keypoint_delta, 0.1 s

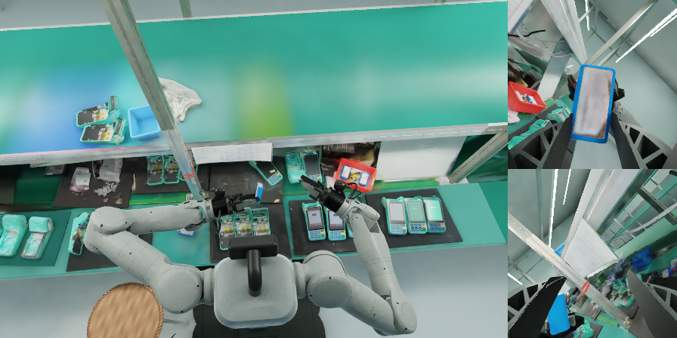R 162 1021 515, -81 -13 57, 29 75 59, 67. L -10 1044 455, 97 -13 21, 5 -72 -69, 37. Camera 1327, -2 88 48, 100 2 0

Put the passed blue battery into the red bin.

R469494498506467468481470486 L543489496488487530493470504
